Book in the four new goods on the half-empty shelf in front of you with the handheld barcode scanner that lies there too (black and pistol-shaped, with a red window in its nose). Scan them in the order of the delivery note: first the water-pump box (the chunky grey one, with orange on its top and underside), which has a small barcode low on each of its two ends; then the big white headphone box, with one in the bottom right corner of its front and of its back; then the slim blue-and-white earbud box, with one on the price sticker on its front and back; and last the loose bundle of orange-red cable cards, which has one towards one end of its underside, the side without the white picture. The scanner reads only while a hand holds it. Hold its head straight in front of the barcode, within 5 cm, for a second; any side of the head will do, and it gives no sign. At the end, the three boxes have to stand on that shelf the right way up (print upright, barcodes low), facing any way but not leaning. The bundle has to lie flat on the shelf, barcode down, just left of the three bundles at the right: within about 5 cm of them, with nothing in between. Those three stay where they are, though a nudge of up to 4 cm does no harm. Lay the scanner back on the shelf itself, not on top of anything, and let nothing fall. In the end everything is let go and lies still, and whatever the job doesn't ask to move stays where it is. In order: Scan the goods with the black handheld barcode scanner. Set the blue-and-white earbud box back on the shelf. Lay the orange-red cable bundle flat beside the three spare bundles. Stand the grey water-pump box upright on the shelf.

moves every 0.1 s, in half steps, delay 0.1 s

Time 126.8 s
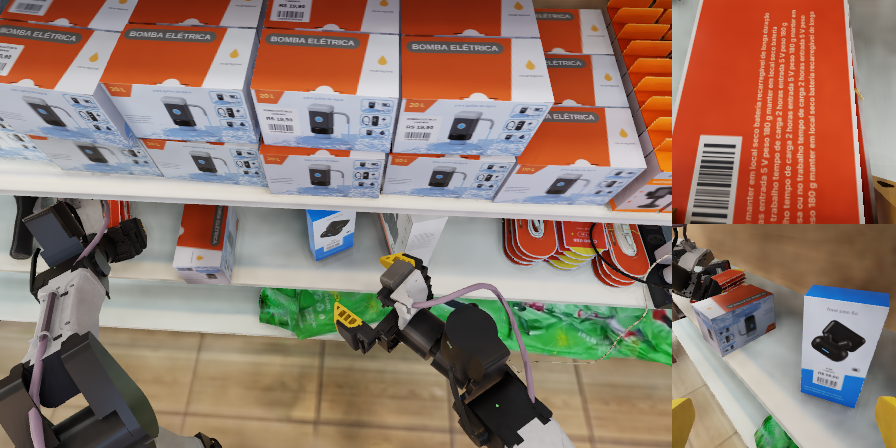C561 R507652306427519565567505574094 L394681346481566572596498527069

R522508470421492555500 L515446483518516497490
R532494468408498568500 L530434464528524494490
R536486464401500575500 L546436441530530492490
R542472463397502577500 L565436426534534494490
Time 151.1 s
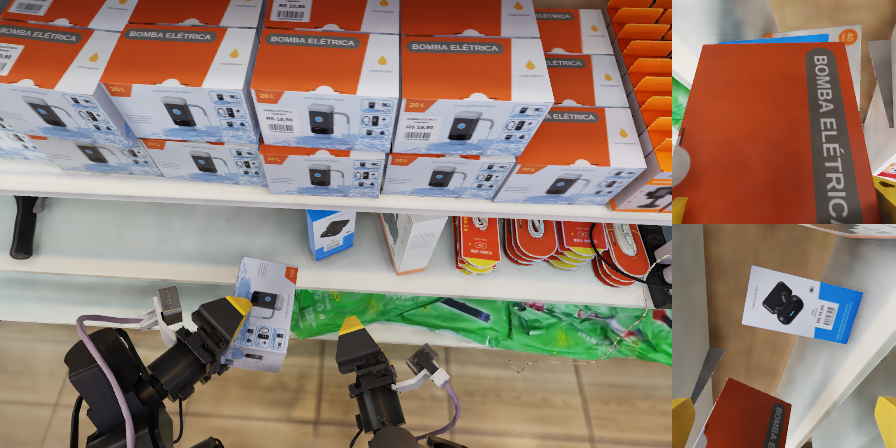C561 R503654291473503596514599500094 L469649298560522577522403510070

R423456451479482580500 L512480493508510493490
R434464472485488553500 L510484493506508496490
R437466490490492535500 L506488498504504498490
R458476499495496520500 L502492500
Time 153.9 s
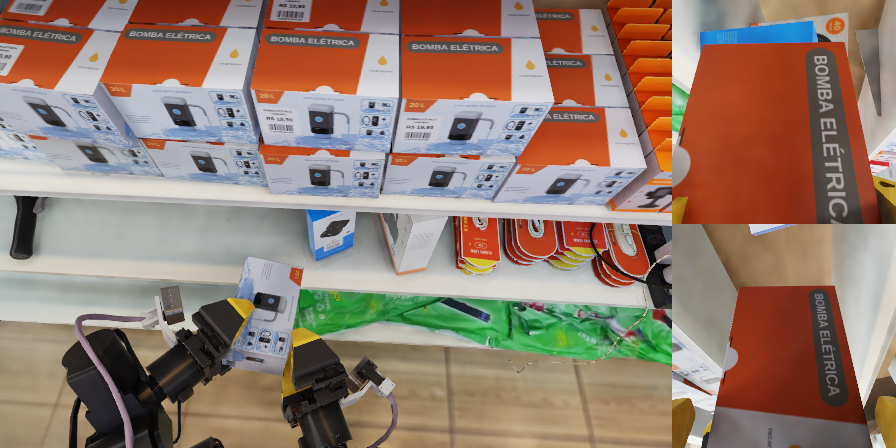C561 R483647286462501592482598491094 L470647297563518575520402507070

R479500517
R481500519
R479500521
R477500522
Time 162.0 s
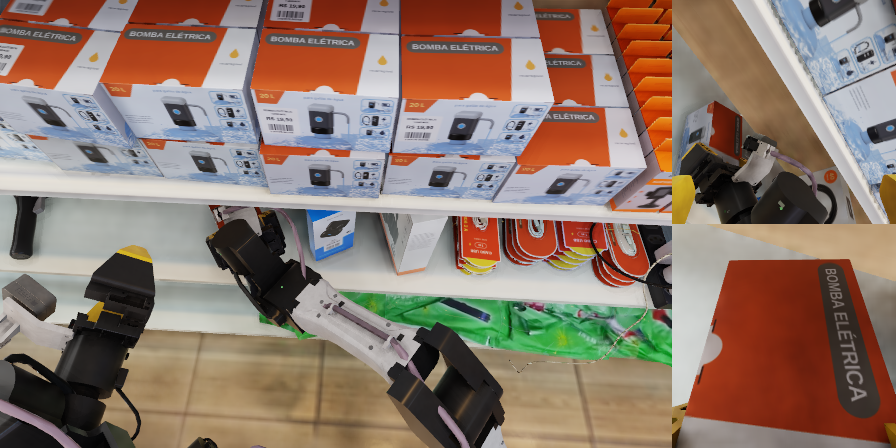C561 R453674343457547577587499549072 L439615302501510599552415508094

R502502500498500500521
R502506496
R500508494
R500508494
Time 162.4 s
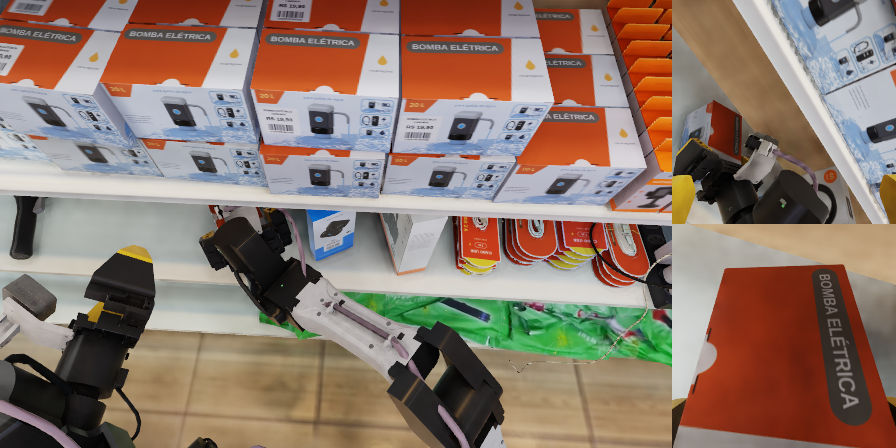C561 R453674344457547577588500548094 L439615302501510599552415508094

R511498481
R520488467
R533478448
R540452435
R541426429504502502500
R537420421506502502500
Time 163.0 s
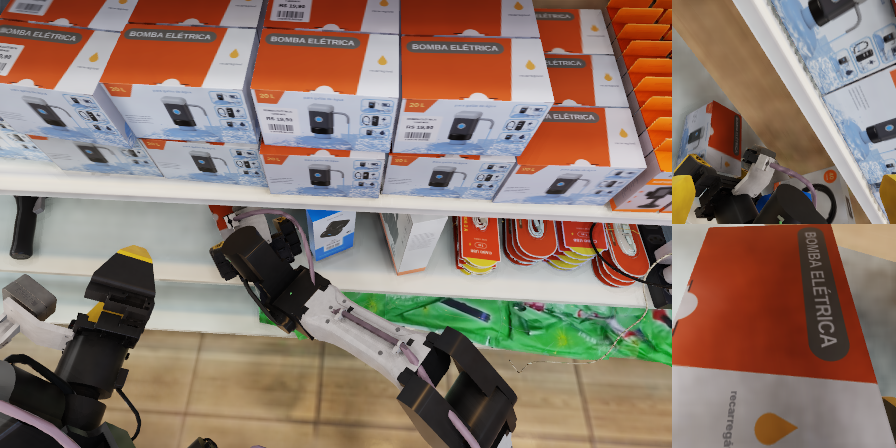C561 R459674338459550576588499548094 L439615302501510599552415508094

R544440415504504496500
R554466410501508488500
R582474406497516482500
R604470403495522482500
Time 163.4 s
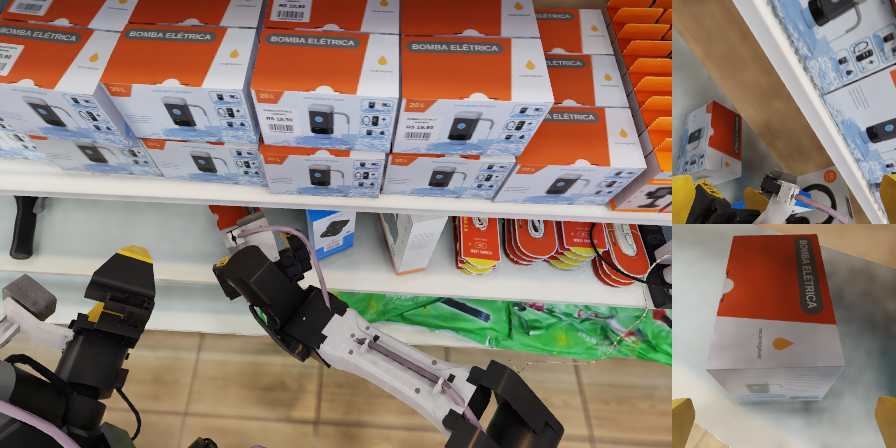C561 R466669325464555575588494547094 L439615302501510599552415508094

R626448407497528488500
R639432417502534496500
R647426424504536502500
R650430428506538506500
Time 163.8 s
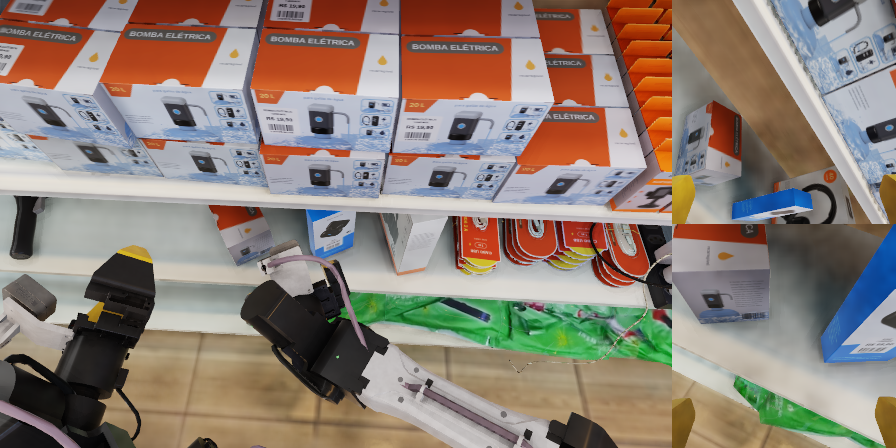C561 R486662310479561576593488535094 L439615302501510599552415508094

R650436432509538509500
R648440434511538511500
R636444441513534513500
R623448448515530515500
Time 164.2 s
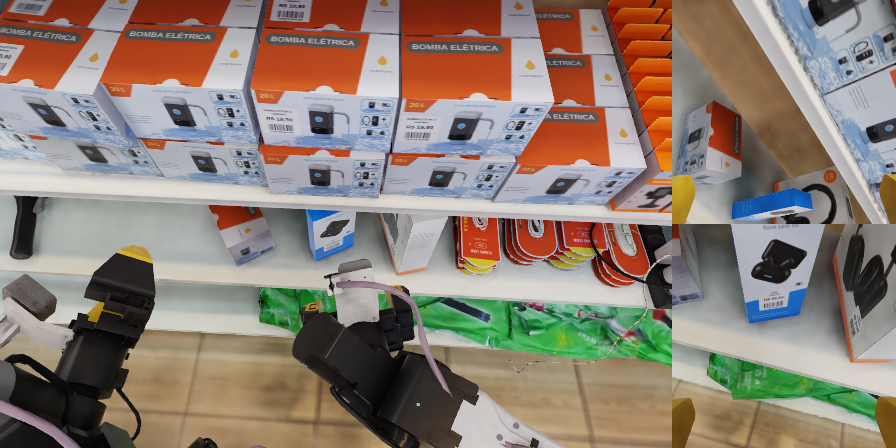C561 R509651300491559580598491518094 L439615302501510599552415508094

R601458457517524515500
R586466462515520515500
R556484474511512507500
R533498486506508502500
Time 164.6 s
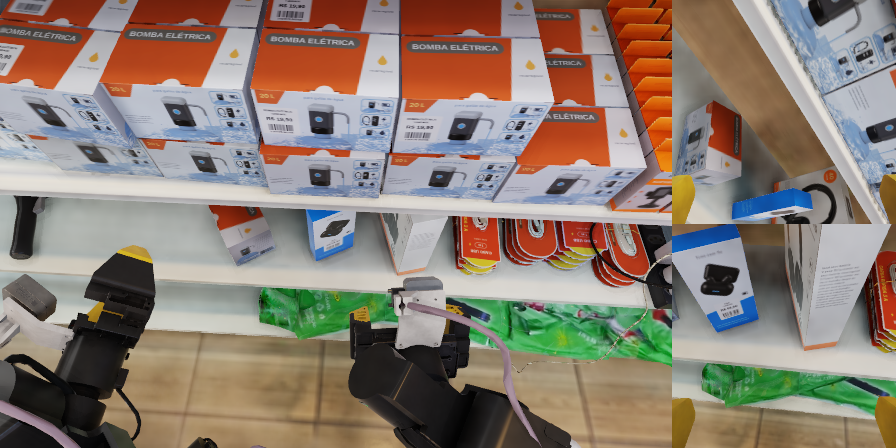C561 R522643295493553584600501507094 L439615302501510599552415508094

R517510491504504496500
R513514491502502494500
R513512491501502492500
R513512491501500492500
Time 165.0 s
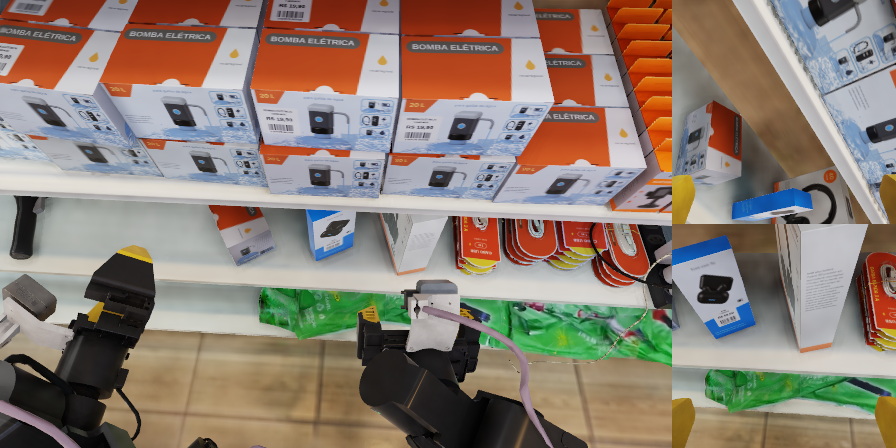C561 R523643295494553585600502506094 L439615302501510599552415508094

R510506493504500494500
R508502495
R506498498
hold
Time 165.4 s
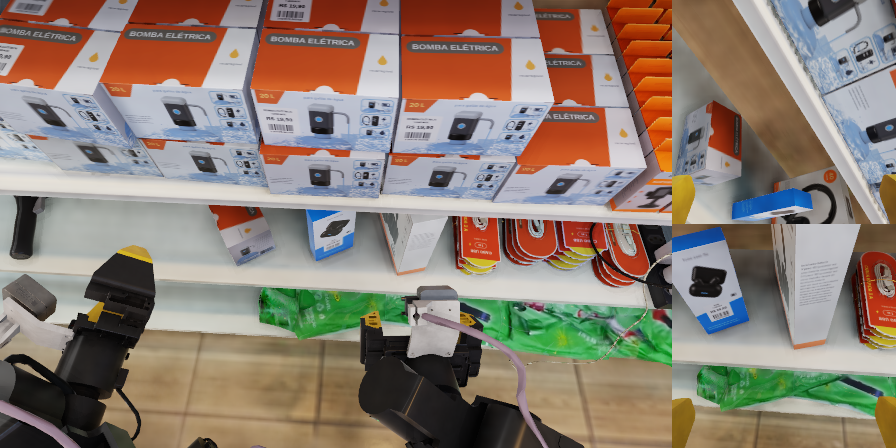C561 R524644294495552585600499506094 L439615302501510599552415508094

hold
hold
hold
hold
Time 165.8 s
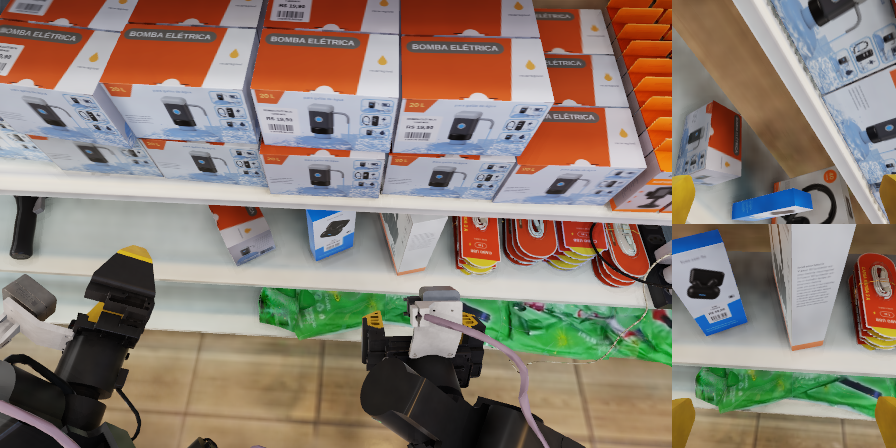C561 R524644294496551586600499506094 L439615302501510599552415508094

hold
hold
hold
hold
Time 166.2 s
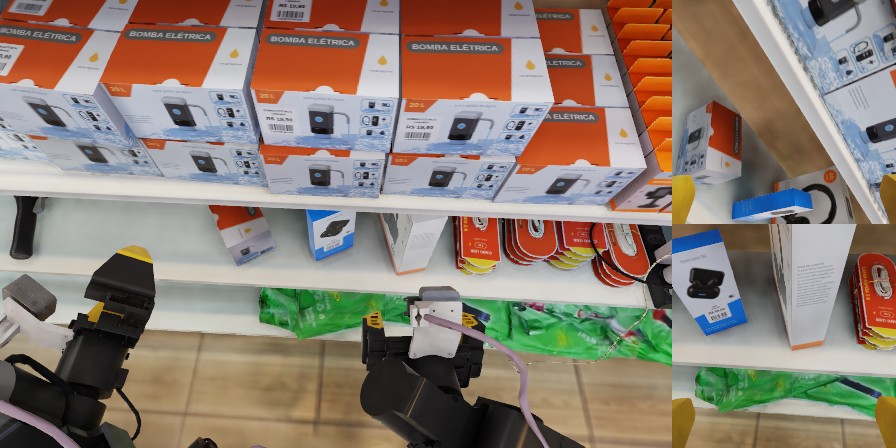C561 R524644294496551586600499506094 L439615302501510599552415508094

hold
hold
hold
hold
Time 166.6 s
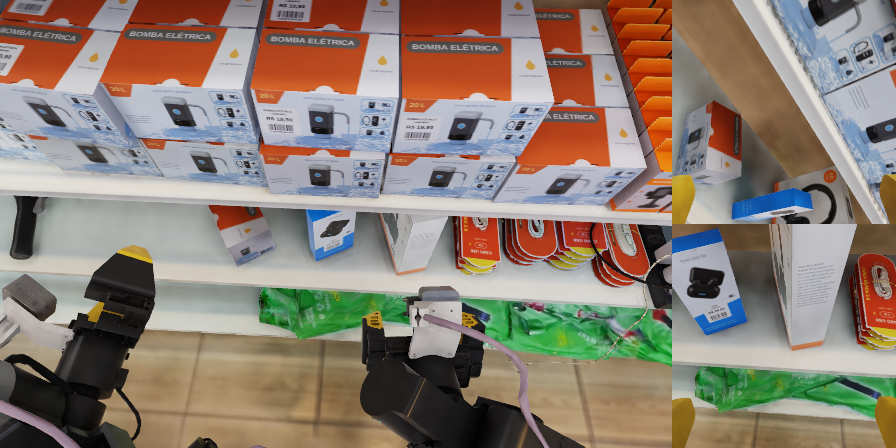C561 R524644294496551586600499506094 L439615302501510599552415508094

hold
hold
hold
hold
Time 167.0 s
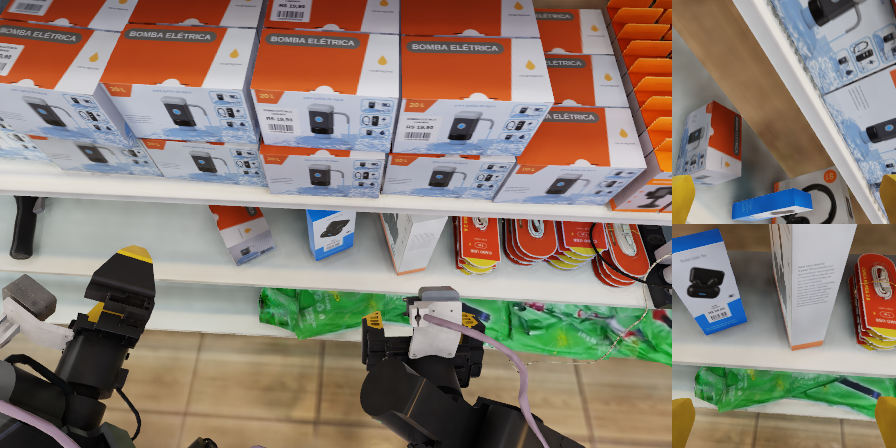C561 R524644294496551586600499506094 L439615302501510599552415508094

done
